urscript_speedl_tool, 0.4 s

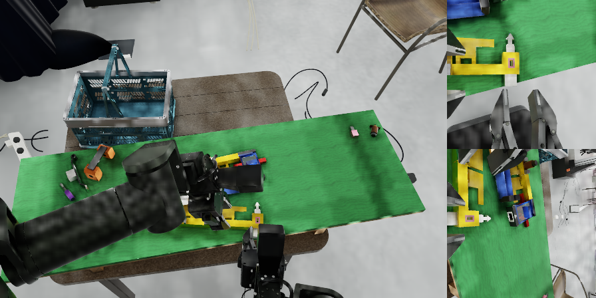R 79 730 255, 6 53 85, 100 -1 -6, 33. L 0 720 299, 34 94 -3, -6 -1 -100, 39. Camera 937, 0 84 55, 100 0 0

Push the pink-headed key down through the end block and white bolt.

speedl(in_tool([0.068, 0.107, 0.066, 0.08, 0.12, -0.03]), a=5) # right
rq_move(154) # right
speedl(in_tool([-0.121, 0.025, -0.078, 0.01, 0.01, -0.01]), a=5) # left
rq_move(144) # left
